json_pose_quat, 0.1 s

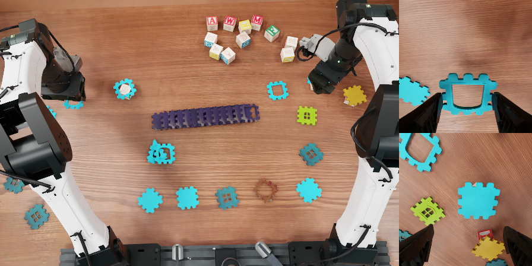R 435 -282 83, 0 0 -100, 71 -71 -1, 81. L 412 391 59, -2 0 -100, -10 -100 1, 51. Camera 34 33 887, 31 2 -95, -2 -100 -3
{"right": {"position": [0.435, -0.282, 0.083], "rotation": [0.002, -0.924, -0.383, 0.002], "gripper": 0.081}, "left": {"position": [0.412, 0.391, 0.059], "rotation": [0.002, 0.999, -0.049, -0.010], "gripper": 0.051}}

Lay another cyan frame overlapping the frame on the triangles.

{"right": {"rotation": [0.002, -0.924, -0.383, 0.001], "gripper": 0.080}, "left": {"position": [0.395, 0.359, 0.094], "rotation": [-0.025, 0.999, -0.033, 0.008], "gripper": 0.047}}
